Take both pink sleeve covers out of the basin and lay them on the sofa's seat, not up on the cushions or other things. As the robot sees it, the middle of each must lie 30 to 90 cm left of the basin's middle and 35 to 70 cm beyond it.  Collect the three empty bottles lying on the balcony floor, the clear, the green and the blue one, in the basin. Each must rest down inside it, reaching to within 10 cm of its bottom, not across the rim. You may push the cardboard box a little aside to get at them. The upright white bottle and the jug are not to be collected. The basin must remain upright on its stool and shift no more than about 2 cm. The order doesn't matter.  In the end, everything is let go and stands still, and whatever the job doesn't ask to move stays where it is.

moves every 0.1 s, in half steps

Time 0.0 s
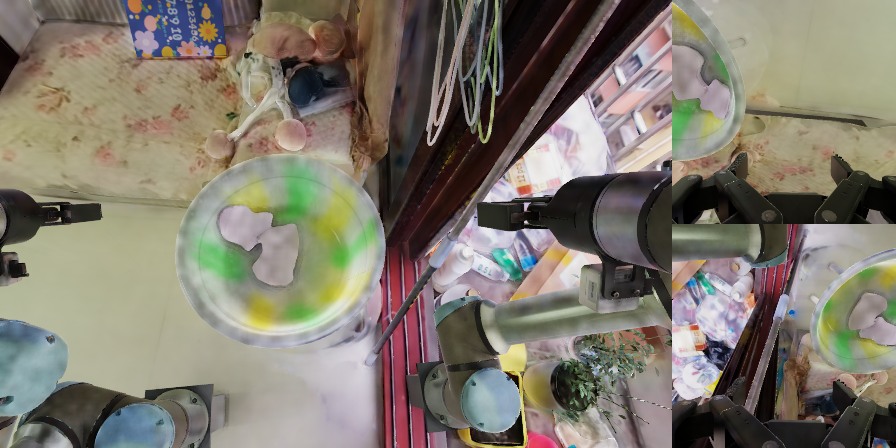C567 R567603305495587548401502487087 L397641314496588547400500492087

L515504503499510502500
L532508505495518505500
L560516508492536508494
L573520511488544511494
L590522513485560514488
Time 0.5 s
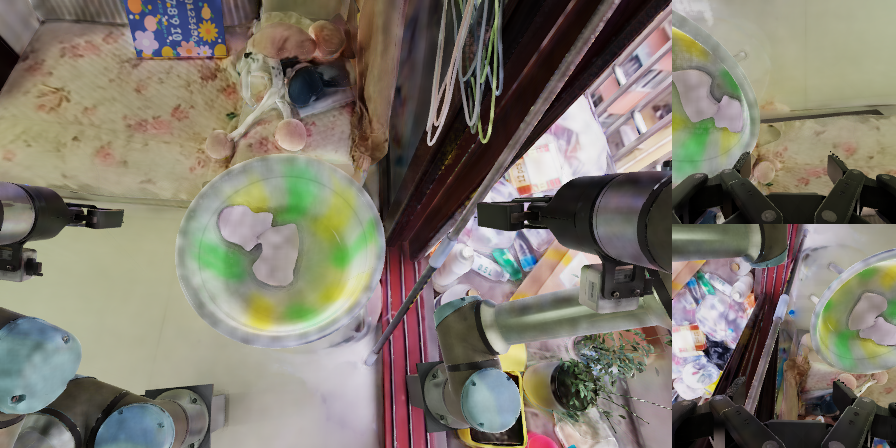C567 R567603305495587548401502487087 L408644316501591542401494515081

L600524515483566514494
L604526514481572517489
L604526514483572516494
L602526514483572516490
L602526514481572517494
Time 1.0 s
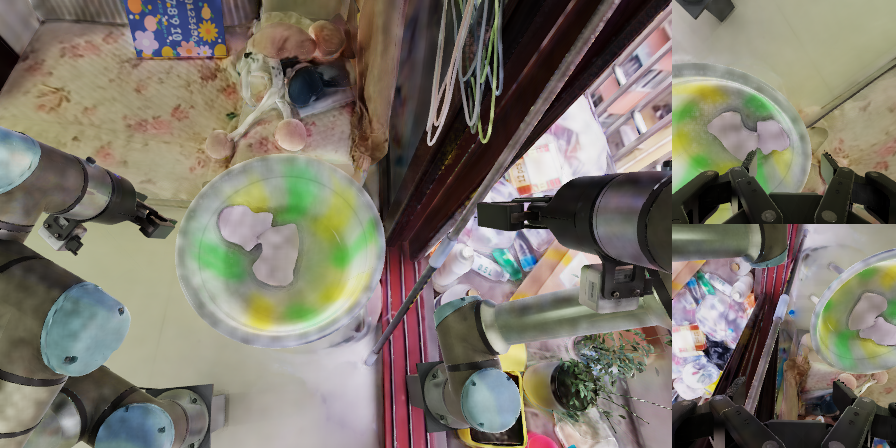C567 R567603305495587548401502487087 L431650319509596526426489566068

L602526514481572517490
L602526514481574517494
L604536514483574516489
L609544515481572517494
L609572515483566514490
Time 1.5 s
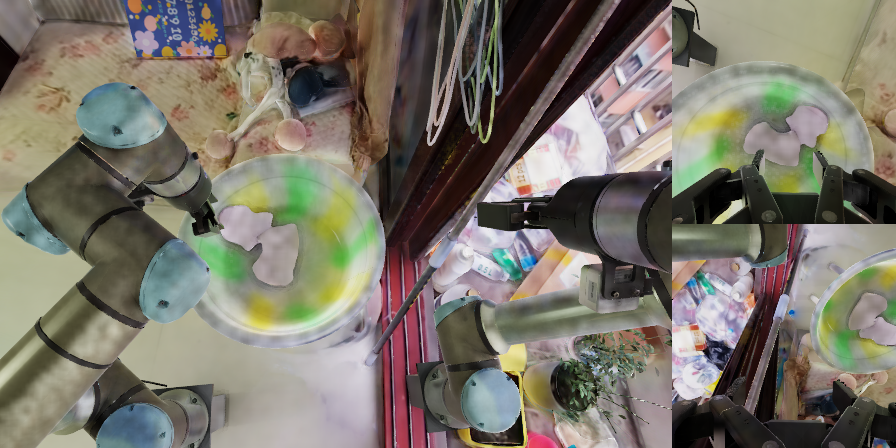C567 R567603305495587548401502487087 L452656322506599510471493595054

L609590517485560514495
L590620513490544509494
L572632509494530508500
L545644506497512503500
L536644504499506502500
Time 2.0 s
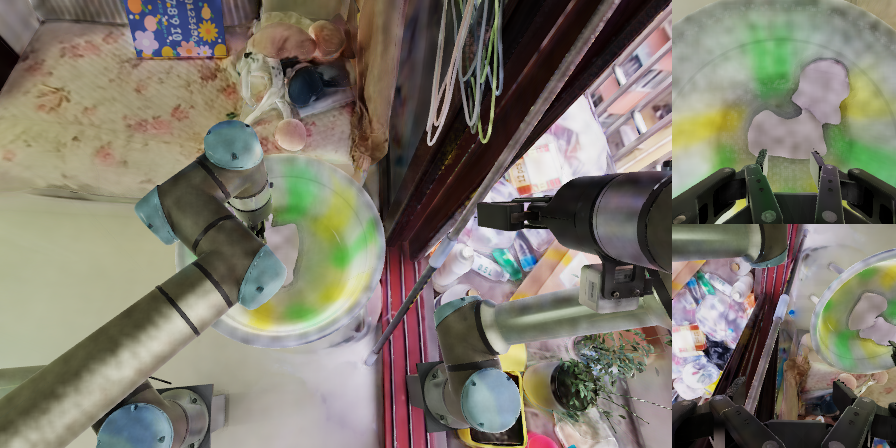C567 R567603305495587548401502487087 L472685325500600500503500600048

L524628505
L523610503
L515578503
L511558502
L506528501
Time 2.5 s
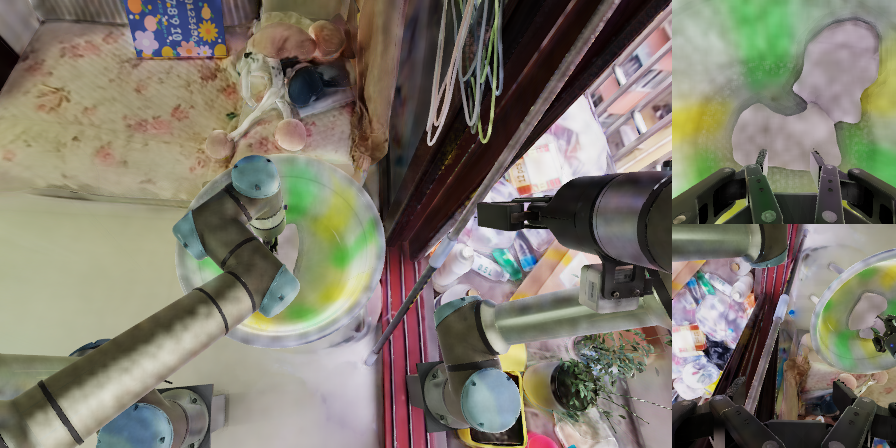C567 R567603305495587548401502487087 L475705325500600500503500600048

L502514500
hold
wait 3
L500518500
L500536500
L500564498
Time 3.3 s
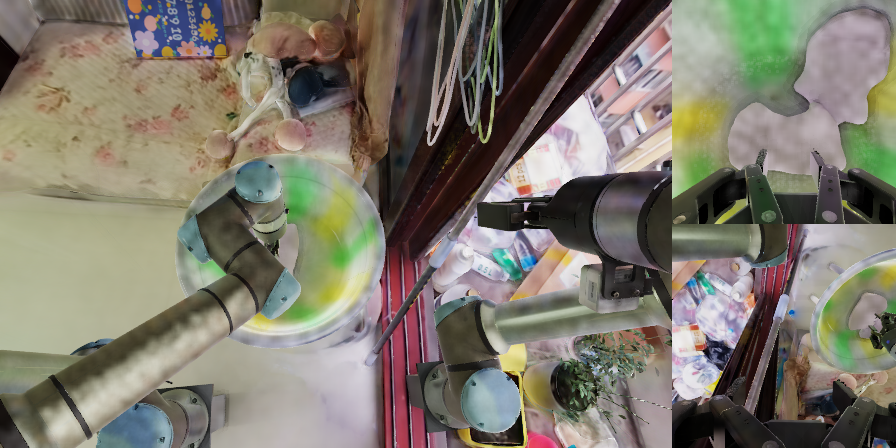C567 R567603305495587548401502487087 L476710325500600500503500600048

L499576496
L499580496
L501572498
L502558500
L500546498
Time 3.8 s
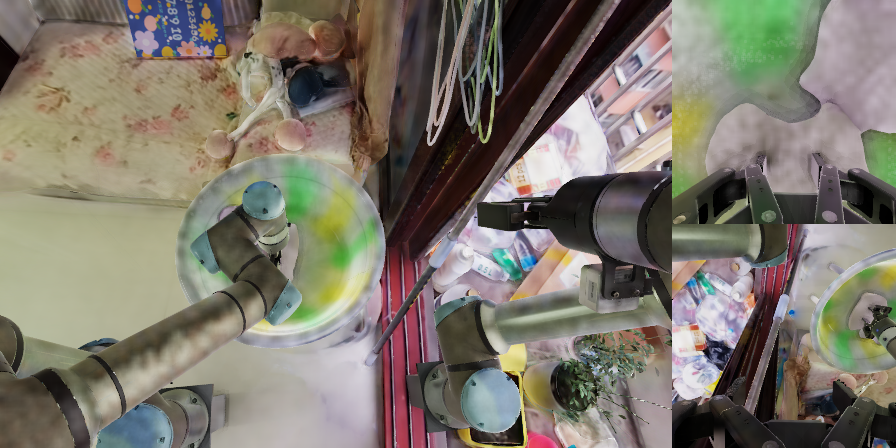C567 R567603305495587548401502487087 L476726325500600500503500600048

L500536498
L500534498
L500520500500498500460
L500510500500498500460
L500500500500500500460
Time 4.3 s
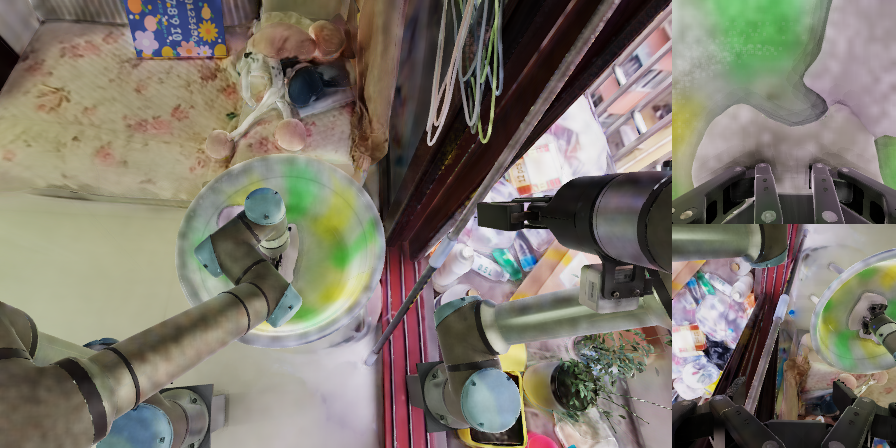C567 R567603305495587548401502487087 L476731325500600500503500600026

L500500500500500500466
L500500500500500500481
L500500500500500500489
L500500500500500500491
L500500500500500500491
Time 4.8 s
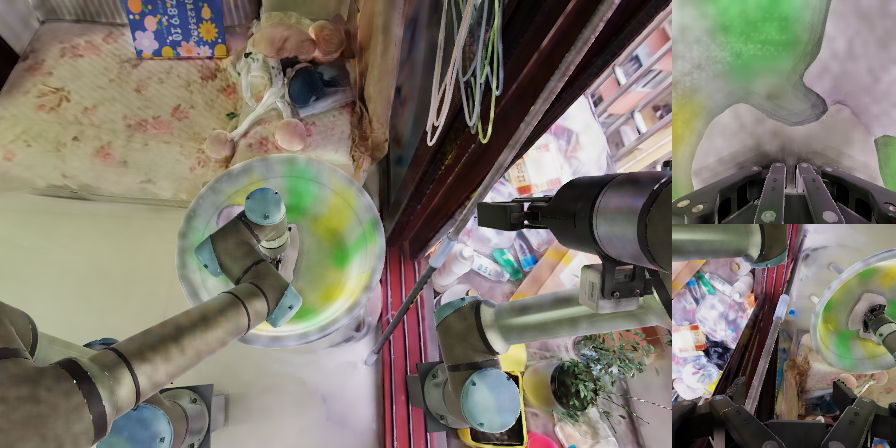C567 R567603305495587548401502487087 L476731325500600500503500600008

L500500500500500500491
hold
L500480500
L500462500
L502432501
L503418503
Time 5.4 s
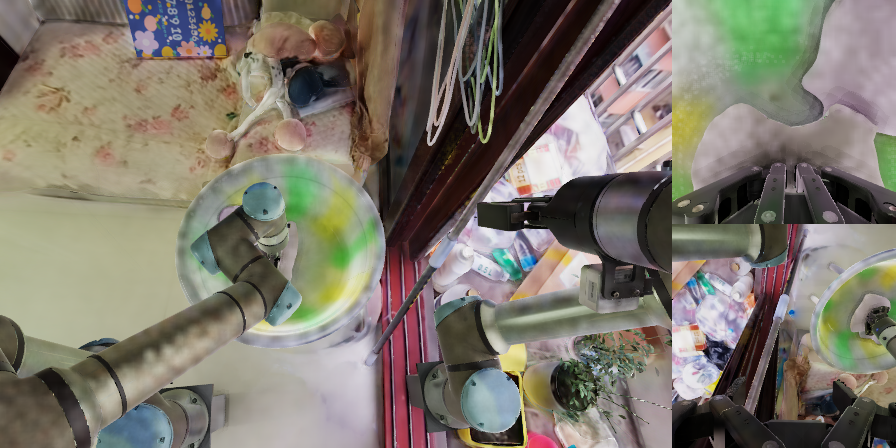C567 R567603305495587548401502487087 L475724324500600500503500600008

L503394503
L500382502
L500384502
L500396502
L502440501
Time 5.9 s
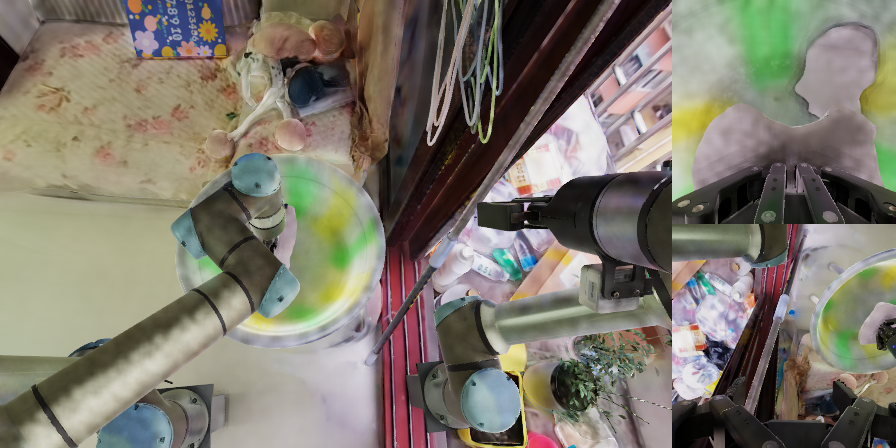C567 R567603305495587548401502487087 L475701325500600500503500600008

L502472501
hold
hold
L499478502
L495460505
L489424507
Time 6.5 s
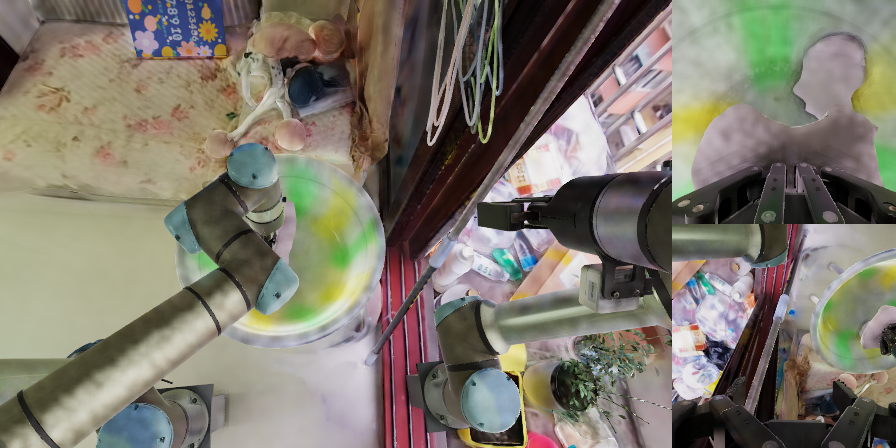C567 R567603305495587548401502487087 L475696325500600500503500600008

L486406510
L471378517500498500492
L459370524500496500492
L422394545502490500492
L395428560504486499492
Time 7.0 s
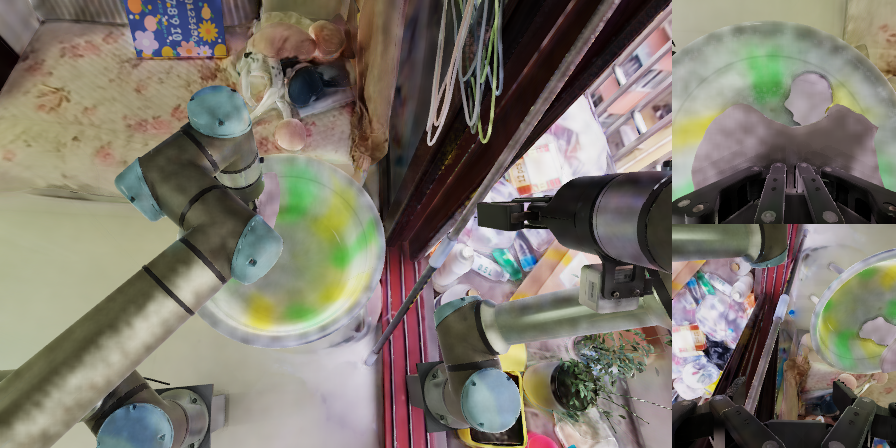C567 R567603305495587548401502487087 L465670331500600501499499600008

L372472574504480501492
L370492575504480501492
L368506575504478501492
L366504577504478501492
L366504577504478501492
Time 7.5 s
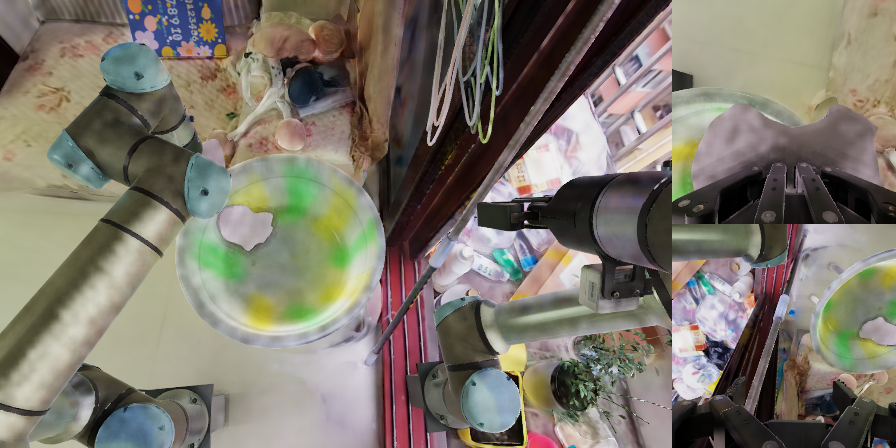C567 R567603305495587548401502487087 L435668348499600504482496598008

L366504577504480501492
L366504577506480501492
L368504577504478501492
L368504577504478501492
L366504577504478501492
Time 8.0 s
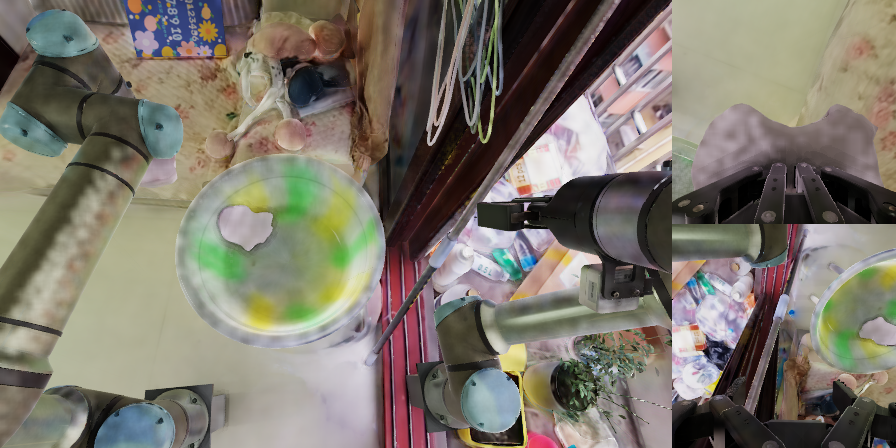C567 R567603305495587548401502487087 L405669365497600507466492594007

L366504577506480501492
L366506575504478501492
L366506575504478501492
L366506575504478501492
L368514575504482501492
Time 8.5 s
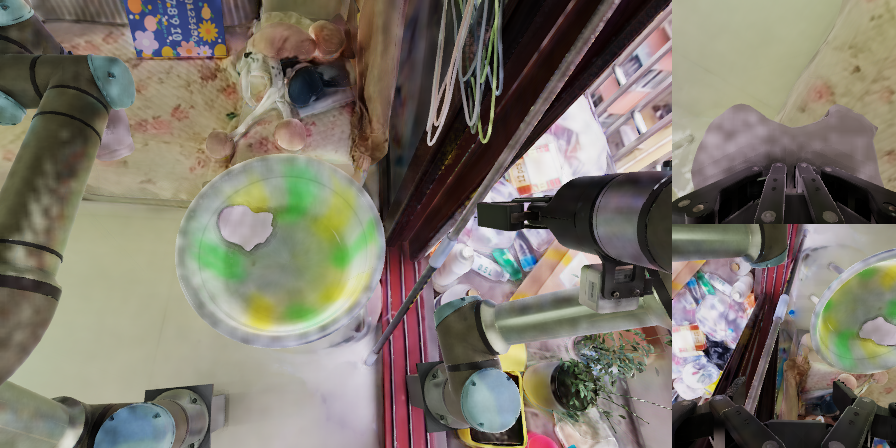C567 R567603305495587548401502487087 L375671382495599510451489586007

L368520577504482501492
L370536575502486500492
L371544572502488500492
L379562568502492500492
L383572567502494500492
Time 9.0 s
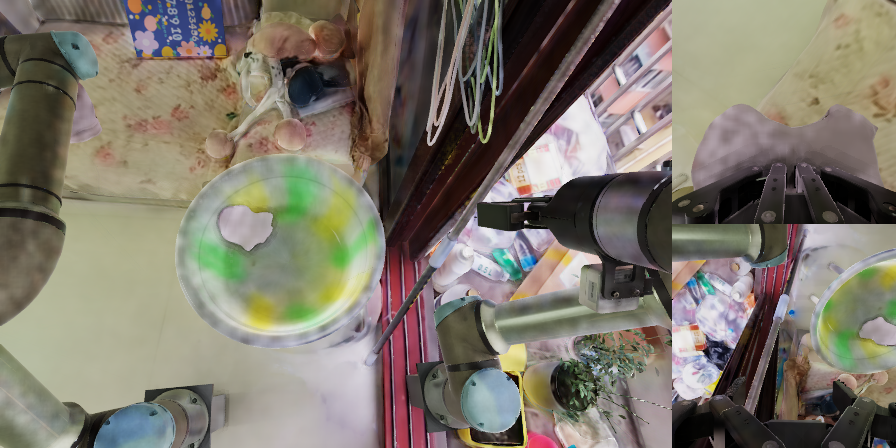C567 R567603305495587548401502487087 L346680399494599512443487581007

L388584564
L391590561
L404586554
L411580550
L439570535
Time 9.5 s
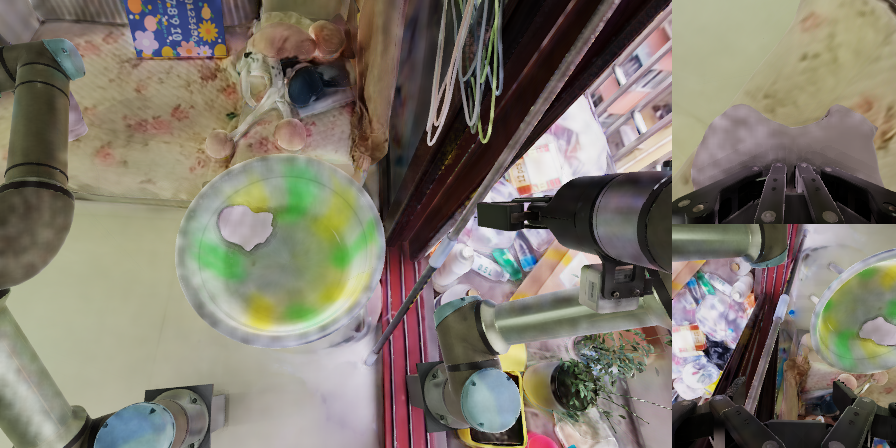C567 R567603305495587548401502487087 L323699412494599512442487580007

L458568522
L483556508
L491550504
L500530500
L500516500
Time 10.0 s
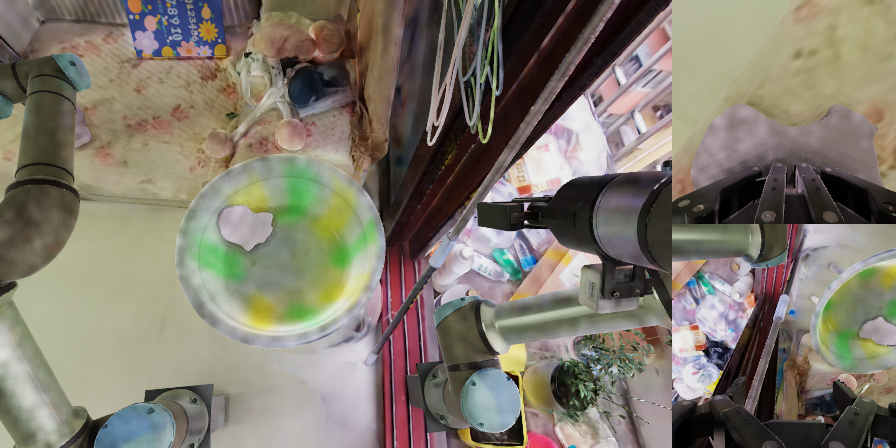C567 R567603305495587548401502487087 L320709414494599512442486580007

hold
hold
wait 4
L500502500500500500532
L500502500500500500532
L500502500500500500532
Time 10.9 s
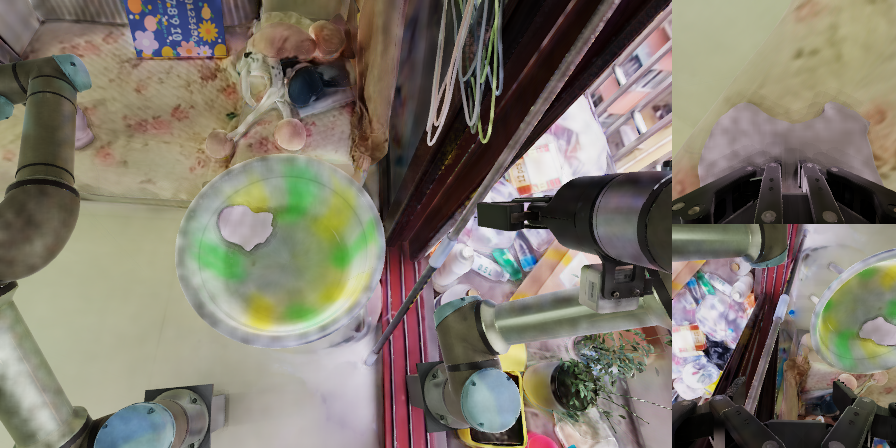C567 R567603305495587548401502487087 L320710414494599512442487580023

L500500500500500502522
L500500500500500502510
hold
L500492502
L500492502
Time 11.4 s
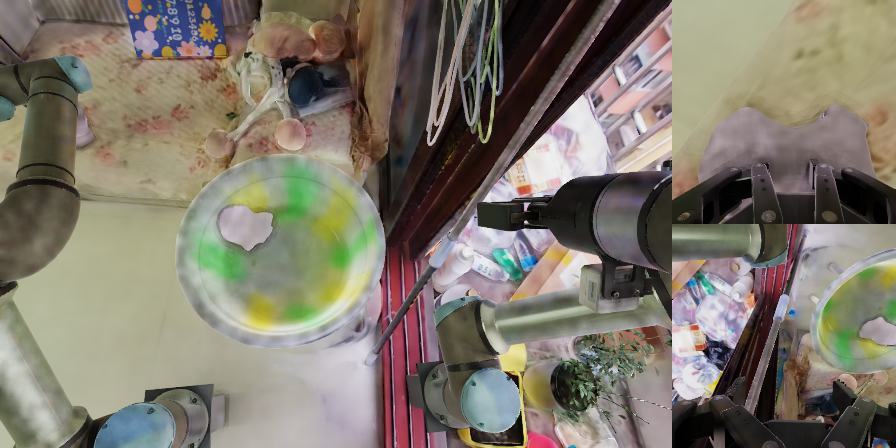C567 R567603305495587548401502487087 L320710414493599512442487580039

L500494502
hold
hold
hold
L501480498
L503462495
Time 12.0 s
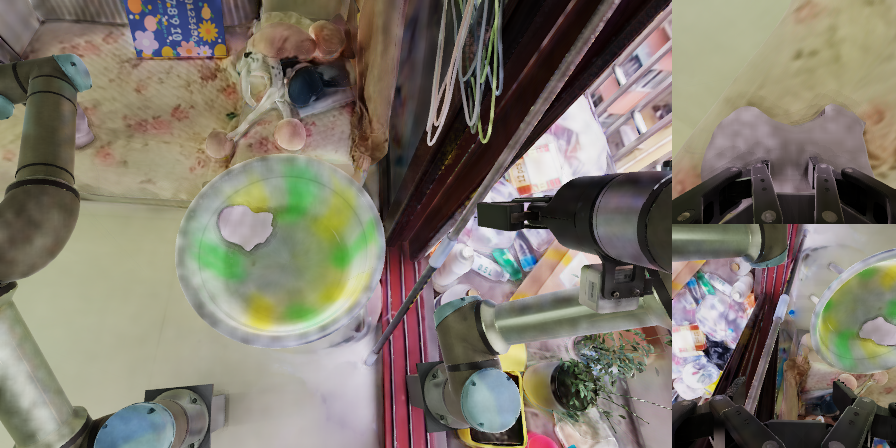C567 R567603305495587548401502487087 L320708413493599512442486580039

L510428489500498500500
L515410484500496500500
L544394469500484500500
L570396456500476500500
L594400445500466500500
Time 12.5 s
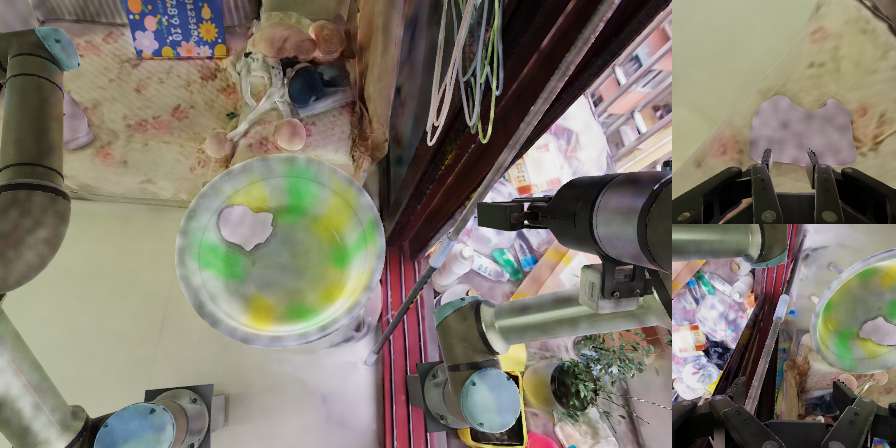C567 R567603305495587548401502487087 L329687407492599512434486574039

L597406442500464498500
L604414436500458498500
L609422433497456497500
L614436425497450497510
L617446422497446495510
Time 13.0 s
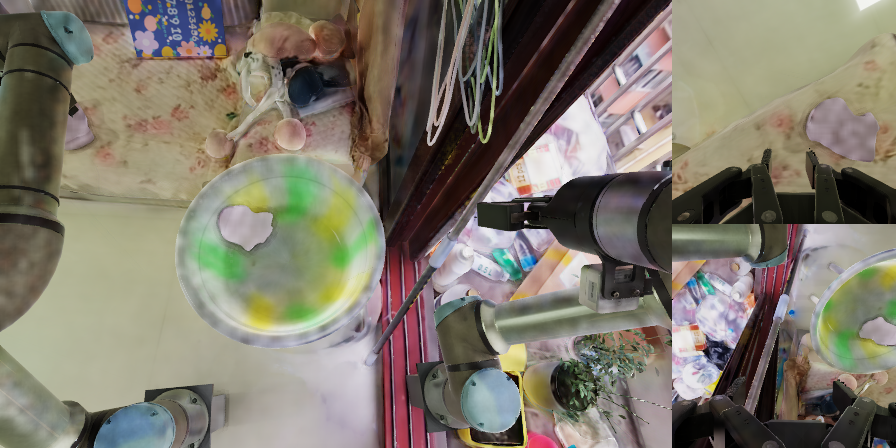C567 R567603305495587548401502487087 L354668392491599508412488547043

L620462418496438493520
L622470417495436489511
L623480415497432488519
L625482414499432488509
L626488418502430489515
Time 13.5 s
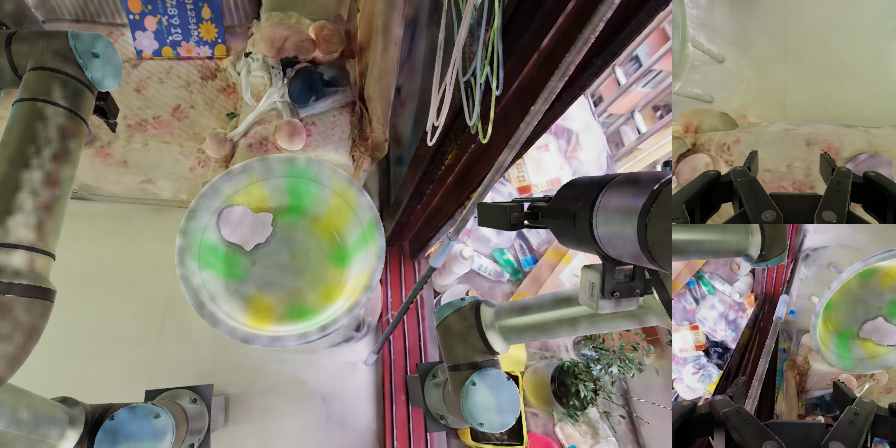C567 R567603305495587548401502487087 L382661373497600502400497496067

L630488424503430489506
L627492430506430490510
L626492433508430492500
L617498441509430494500
L614498446511430493500
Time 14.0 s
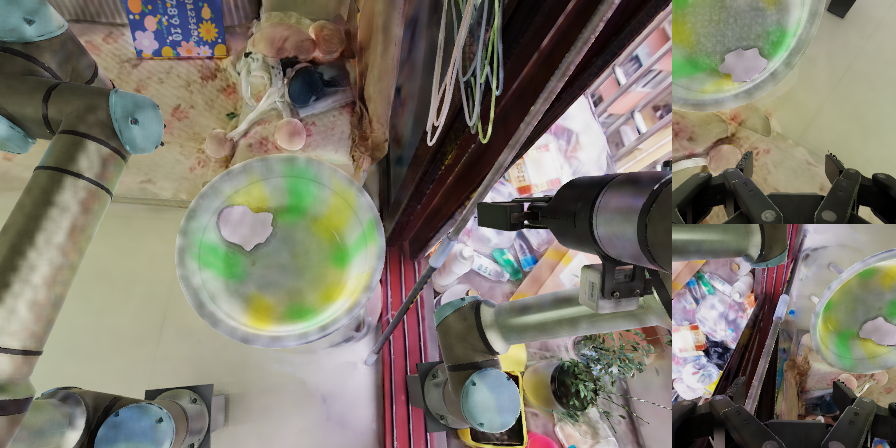C567 R567603305495587548401502487087 L410659358501600508417505444077

L608502451511432495500
L608502453513434495500
L605504456514434497500
L603504457514436497500
L603516457512438497500
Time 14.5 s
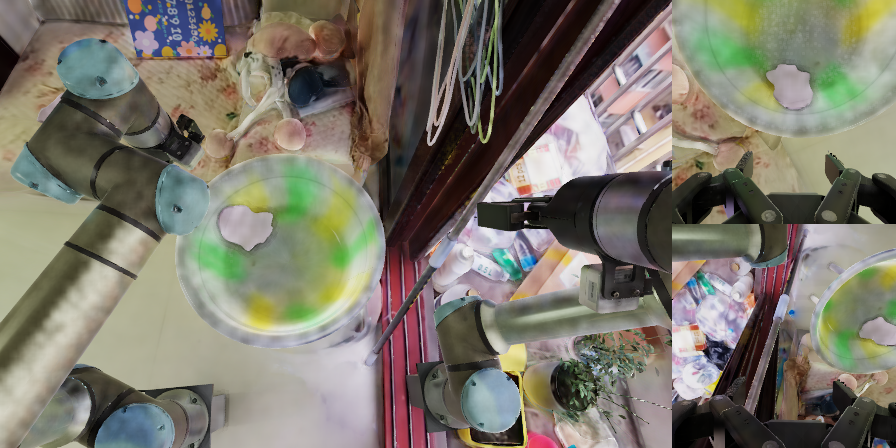C567 R567603305495587548401502487087 L434659348497598518457515411077

L604528461512440497500
L601566467510450498500
L597594475508458498500
L575624486504476499500
L557634497502488500500
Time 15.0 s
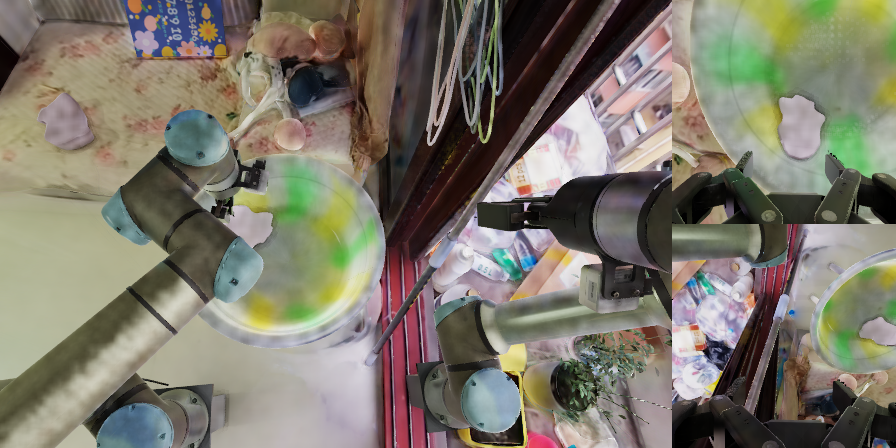C567 R567603305495587548401502487087 L455677342493597523489522403077

L536626504
L530610503
L519578504
L515560501
L506530501
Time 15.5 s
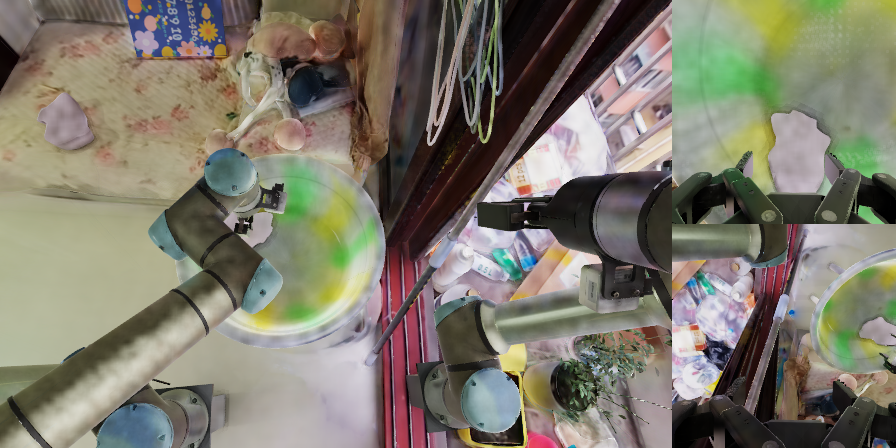C567 R567603305495587548401502487087 L461695342493597523489522403077

L502518500
L500506500
L500506500
L498504500
L498504500
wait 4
L502518501
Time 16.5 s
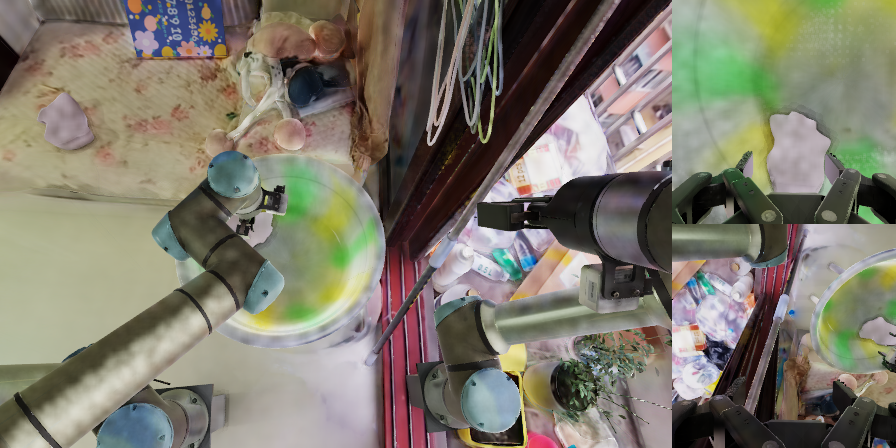C567 R567603305495587548401502487087 L461697342492597523489522403077

L507534504
L515562511
L520578514
L522594515
L522594515
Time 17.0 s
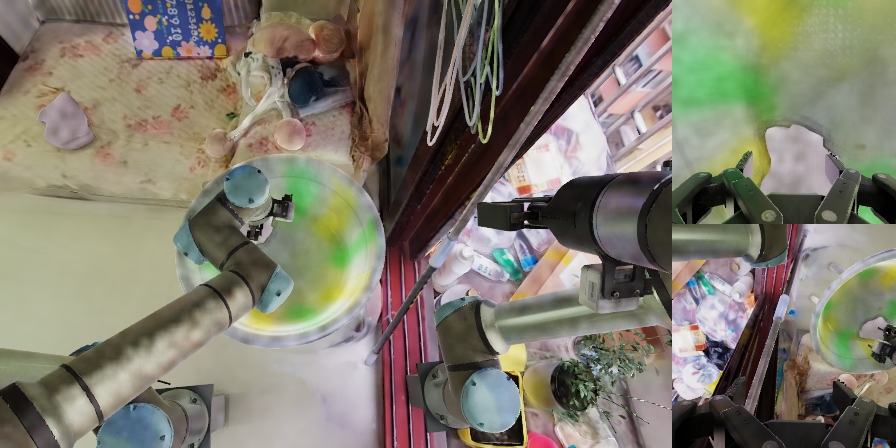C567 R567603305495587548401502487087 L464713345492597523489522403077

L516584517
L508572515
L499554513
L496544509
L498534509
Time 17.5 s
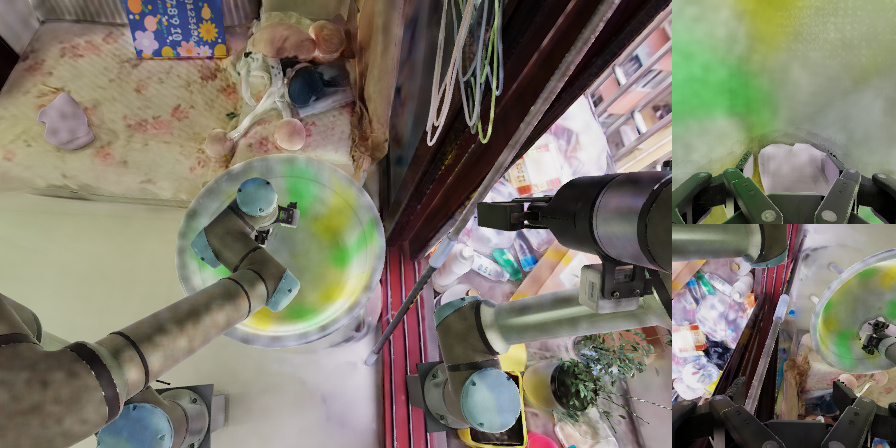C567 R567603305495587548401502487087 L465727348492597523489522403077

L499532506
L499520504500500500460
L500508500500500500460
L500500500500500500460
L500500500500500500460
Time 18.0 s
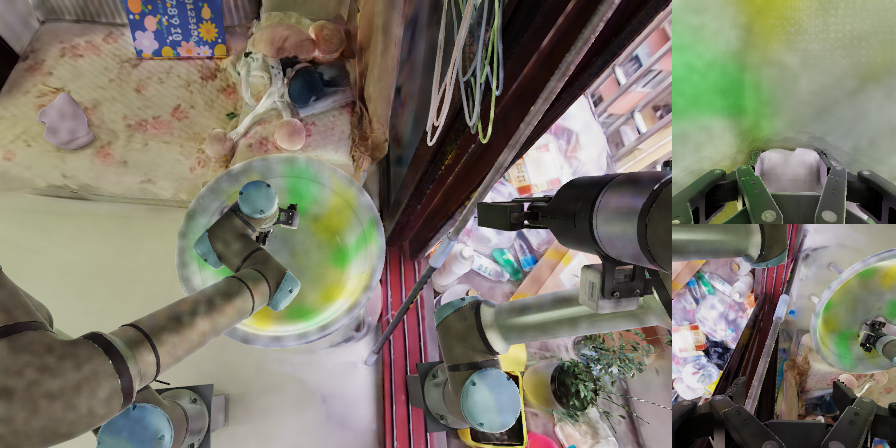C567 R567603305495587548401502487087 L465731349492597523489522403061

L500500500500500500460
L500500500500500500460
L500500500500500500460
hold
L505486495
L507474488
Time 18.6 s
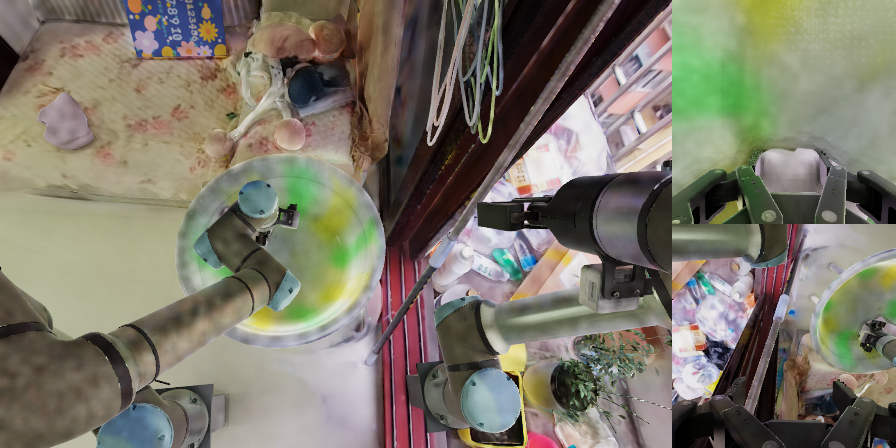C567 R567603305495587548401502487087 L465730348492597523489522403060

L512452483
L516440482
L515424484
L511418487
L507404494
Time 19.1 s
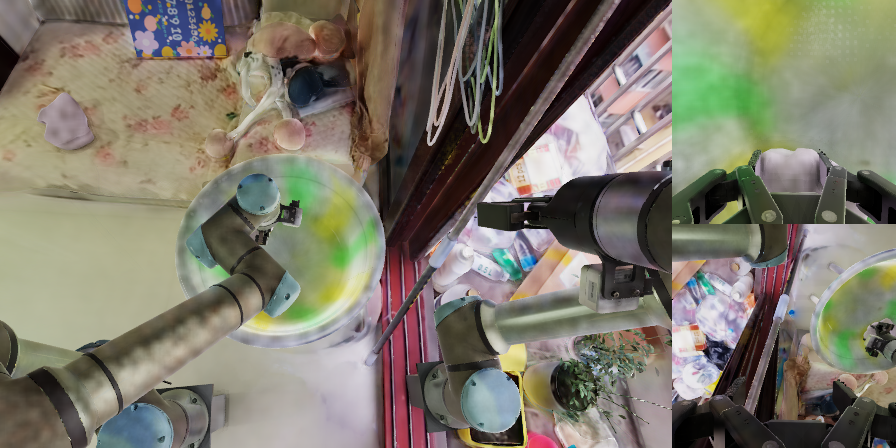C567 R567603305495587548401502487087 L468715344492597522489521403060

L507398496
L506404499
L505416497
L504450499
L502476500
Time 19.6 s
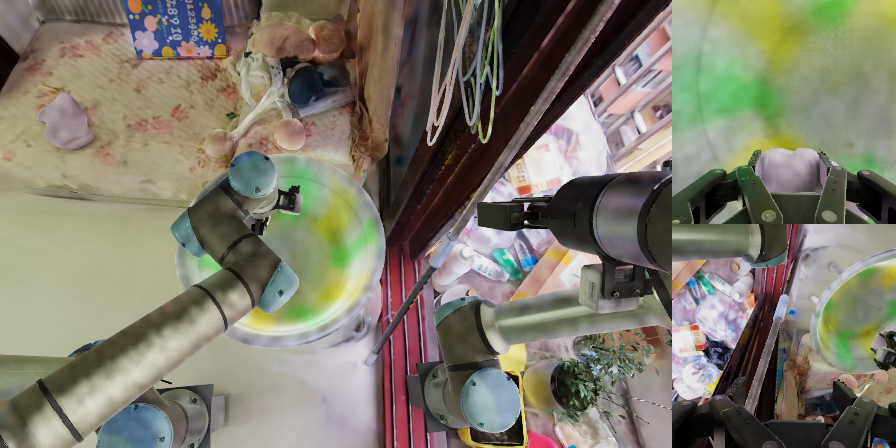C567 R567603305495587548401502487087 L468699343492597523489522403060

L502496501
L502496501
L502496501
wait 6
L499480502
L495462503
L492428508
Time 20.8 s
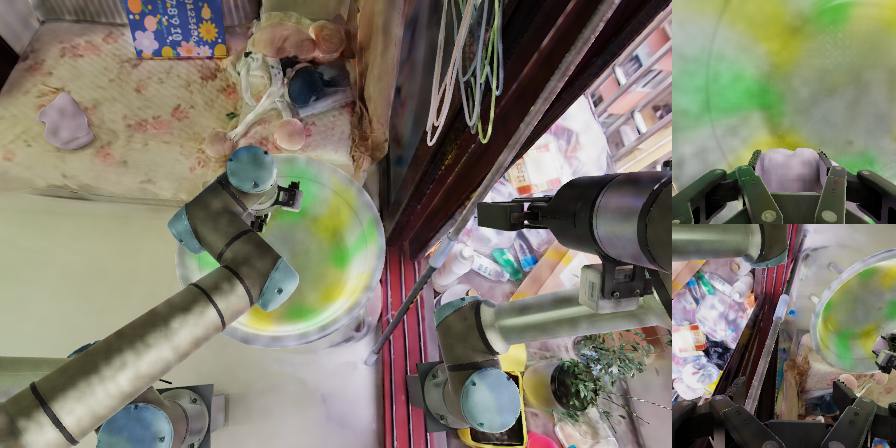C567 R567603305495587548401502487087 L469695344492597523489522403060

L488410509
L482380519500498498490
L475370525499496496490
L449386553499482486490
L428412575499472478490
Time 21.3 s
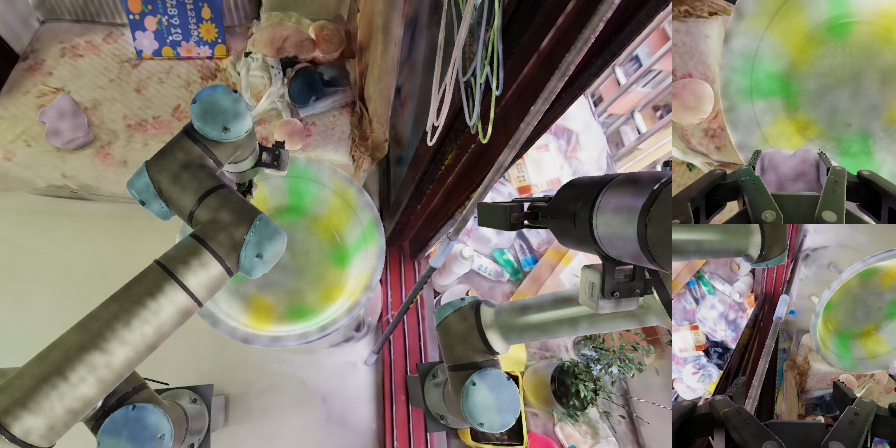C567 R567603305495587548401502487087 L462668351496597522496522403060

L404458597496460468490
L399486602496458466490
L395508610495454464490
L397508609497454464490
L397510609497452462490
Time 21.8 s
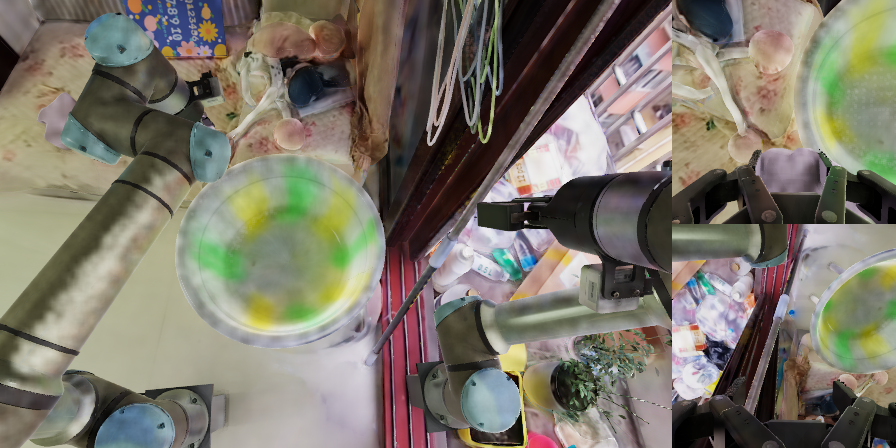C567 R567603305495587548401502487087 L441664372513597521531517406060

L397510609496452460490
L397510609495452462490
L397510609497454462490
L397516609496458466490
L395524610496460468490
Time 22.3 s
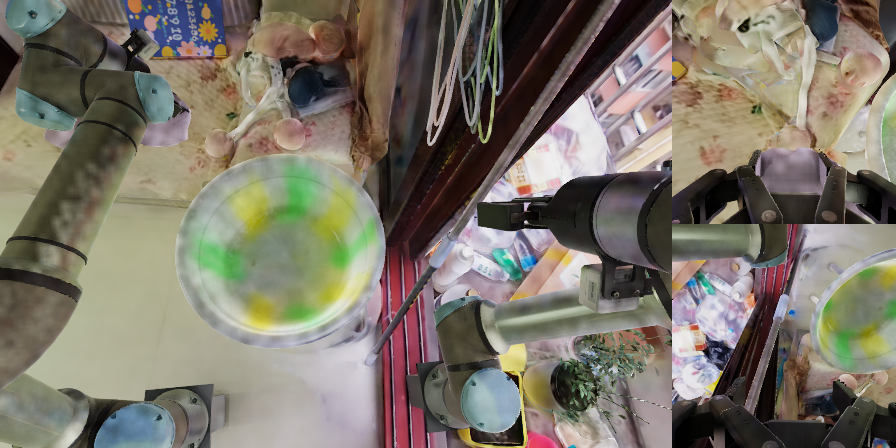C567 R567603305495587548401502487087 L415667399534590528567498426060

L398540607496468474490
L397550603499472480490
L403566600499482486490
L406574597500488490490
L411586591499496494490
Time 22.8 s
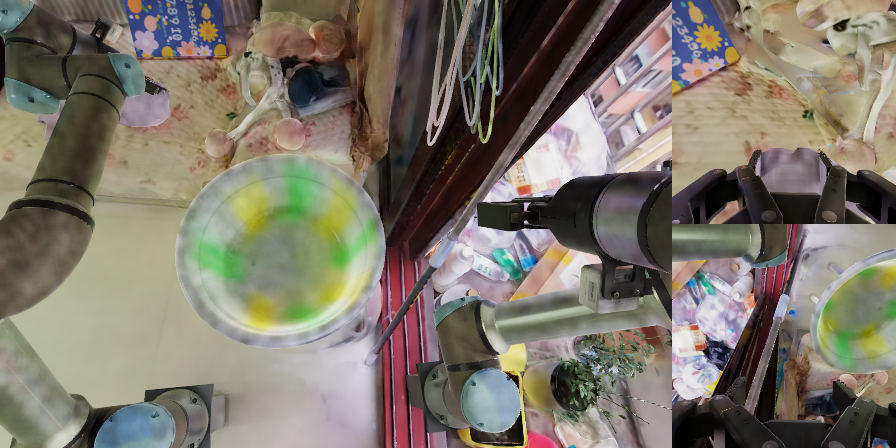C567 R567603305495587548401502487087 L393679422540585534578487439060

L412590587
L420588579
L429582571
L450574549
L466570531
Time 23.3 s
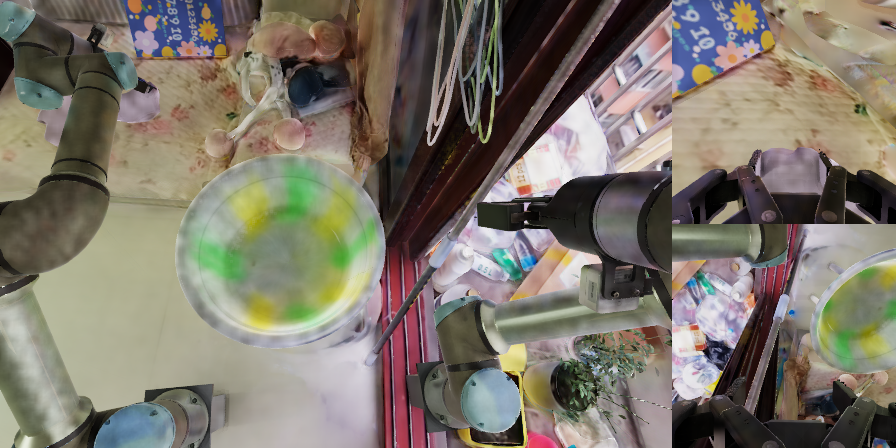C567 R567603305495587548401502487087 L377696438541585534578487439060

L486560512
L493552506
L498532500
L498520499
L498508499
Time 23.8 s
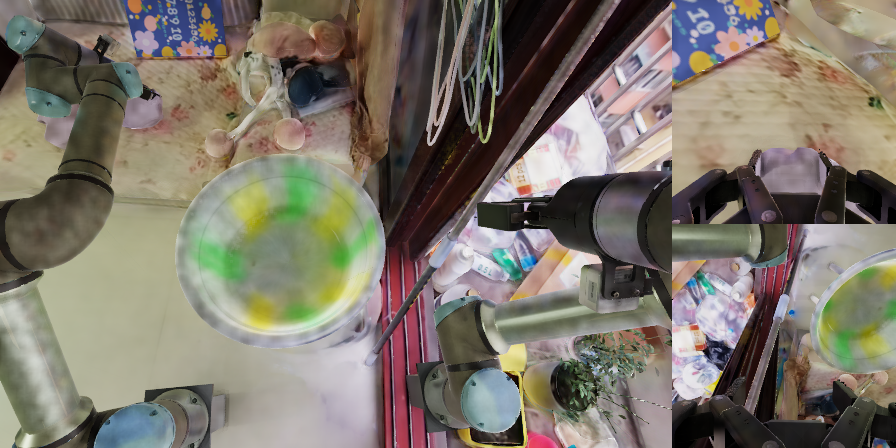C567 R567603305495587548401502487087 L376703439541585534578487439060

L498508499
L500508498
L500506498
L500504500
hold
hold
